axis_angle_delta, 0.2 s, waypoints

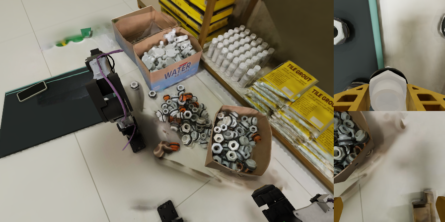R 271 -273 316, 47 0 -88, 1 -100 1, 93. L 6 480 112, 1 20 -98, 98 -21 -3, 30. Camera 33 -87 784, 22 41 -89, 89 -46 1

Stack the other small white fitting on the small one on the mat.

right position: 0.0 0.0 0.0
left position: -2.4 2.8 1.4; rotation: -0.09 -0.52 -0.85 2.9; gripper: 2.4
